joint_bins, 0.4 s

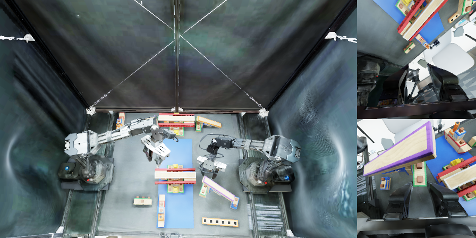R joints -24 -2 39 52 73 -113, -47 -170 130, -74 16 -65, 35 92 -18, 31. L joints 15 9 -17 -27 106 -40, -5 101 293, -46 3 -89, -60 -75 28, 45. Camera -248 -11 1233, 45 0 -89, 1 -100 1

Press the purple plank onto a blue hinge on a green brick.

119 156 108 93 126 72 0 128 129 127 128 129 128 174
